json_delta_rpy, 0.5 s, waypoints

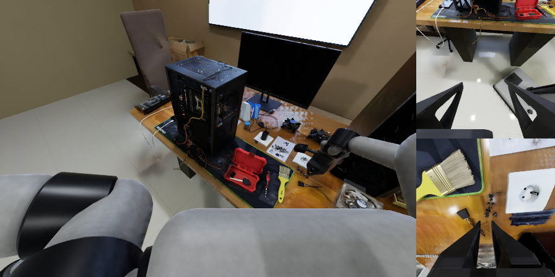R 419 -407 49, 0 0 -100, 67 -75 0, 21. L 200 397 87, 63 -48 -61, -61 -80 0, 89. Base. Camera 62 61 634, 70 0 -72, 0 -100 0

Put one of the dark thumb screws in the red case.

{"right": {"position": {"x": -0.2, "y": -0.9, "z": -1.1}, "rotation": {"roll": 0.0, "pitch": 0.1, "yaw": 0.0}}, "left": {"position": {"x": 0.0, "y": 0.1, "z": 0.0}, "grip": 1.00}}
